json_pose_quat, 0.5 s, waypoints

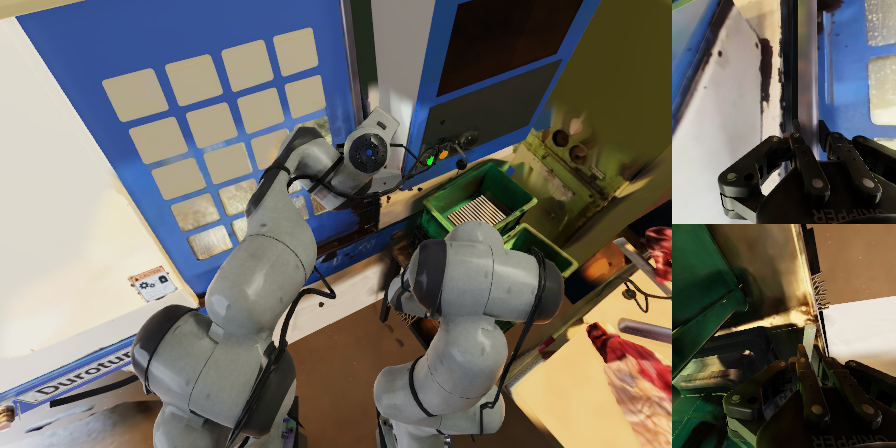R 389 -337 48, 29 -12 -95, -16 97 -17, 11. L 599 -116 481, 74 -7 -66, -1 99 -12, 24. Camera -101 -21 1164, 55 -1 -83, -7 -100 -3
{"right": {"position": [0.389, -0.337, 0.048], "rotation": [0.143, -0.092, 0.983, -0.072], "gripper": 0.011}, "left": {"position": [0.599, -0.116, 0.481], "rotation": [0.406, -0.027, 0.912, -0.053], "gripper": 0.024}}

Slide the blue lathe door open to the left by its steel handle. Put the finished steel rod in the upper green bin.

{"right": {"position": [0.392, -0.340, 0.048], "rotation": [0.144, -0.094, 0.982, -0.076], "gripper": 0.000}, "left": {"position": [0.599, -0.117, 0.481], "rotation": [0.408, -0.024, 0.912, -0.049], "gripper": 0.000}}
